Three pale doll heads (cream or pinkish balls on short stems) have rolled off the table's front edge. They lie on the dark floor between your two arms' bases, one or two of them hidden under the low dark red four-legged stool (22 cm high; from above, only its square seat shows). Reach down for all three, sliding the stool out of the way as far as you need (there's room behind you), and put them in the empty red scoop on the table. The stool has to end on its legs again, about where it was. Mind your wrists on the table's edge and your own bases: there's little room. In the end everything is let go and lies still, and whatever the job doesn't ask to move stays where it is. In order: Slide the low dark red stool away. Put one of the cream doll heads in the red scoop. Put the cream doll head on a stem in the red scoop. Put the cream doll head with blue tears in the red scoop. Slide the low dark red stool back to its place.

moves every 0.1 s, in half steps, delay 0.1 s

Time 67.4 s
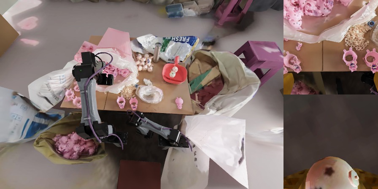C560 R518817326513592536585508448043 L439659368501588547600502495094

R457360466493494521490
R464362461491494519490
R466362460492492515490
R470364460491490509490
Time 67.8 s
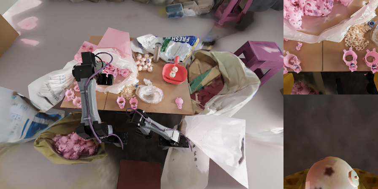C560 R513794321502594534586516452043 L439659368501588547600502495094

R481376464492490501490
R493388467493490493490
R508400471494492485490
R518408473493492481490
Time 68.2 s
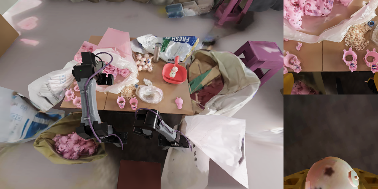C560 R505774318491594533587523457043 L439659368501588547600502495094

R527410478495492478490
R530412482497492478490
R526408486497490478490
R519402493499488478490
